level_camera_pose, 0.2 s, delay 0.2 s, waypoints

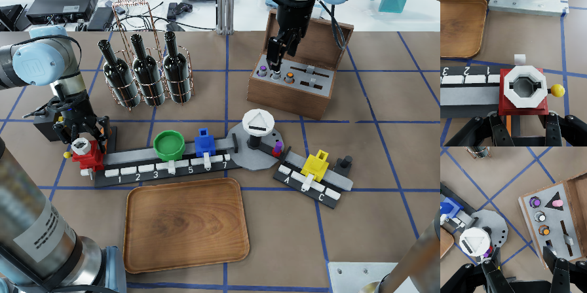R 160 472 564, 1 100 -1, 64 0 77, 72. L -369 653 405, 7 89 -45, -99 0 -15, 57. Camera 702, -1 84 54, 100 1 0
R540618391501600499564500577072 L408663351507589455401500485057

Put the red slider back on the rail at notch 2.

R540618391501600500564499577072 L412663352507589455401500485016
